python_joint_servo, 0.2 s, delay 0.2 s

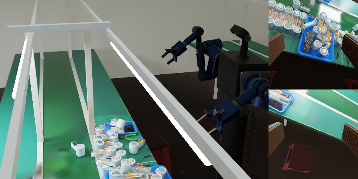R joints 86 -86 -153 76 120 -33, 324 -502 408, 77 2 -63, 31 -88 35, 75. L joints -16 -85 -150 71 -57 165, 367 520 386, 78 -2 -62, 24 -91 33, 75. Torso joints 81. Base. Camera 838 1801 1104, -12 -92 -37, -99 12 0
right.servo_j([1.508, -1.504, -2.665, 1.328, 2.103, -0.572])
right.gripper.move(0.075)
left.servo_j([-0.284, -1.491, -2.613, 1.243, -0.987, 2.885])
left.gripper.move(0.075)
torso.move(0.081)
base.move(0.000, 0.000, 0.000)

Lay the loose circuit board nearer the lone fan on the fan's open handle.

base.move(0.018, 0.006, -0.027)
